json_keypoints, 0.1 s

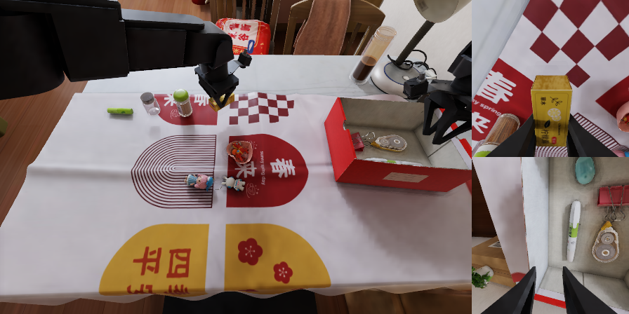R 463 -372 162, -34 4 -94, 94 -8 -34, 29. L 642 71 68, 1 0 -100, -77 -63 -1, 28. Base. Camera 217 23 500, 49 0 -87, 1 -100 1
{"right": {"points": [503.4, -377.4, 275.0, 439.7, -370.5, 170.7, 485.8, -374.4, 153.8]}, "left": {"points": [640.8, 70.5, 187.8, 622.8, 55.5, 67.6, 660.2, 86.1, 67.9]}, "base": [0.0, 0.0, 0.000]}

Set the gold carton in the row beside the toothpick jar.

{"right": {"points": [503.5, -377.2, 275.0, 439.6, -370.3, 170.7, 486.1, -374.2, 153.7]}, "left": {"points": [652.6, 73.4, 174.4, 637.2, 59.7, 54.3, 668.2, 88.6, 54.5]}, "base": [0.0, 0.0, -0.001]}
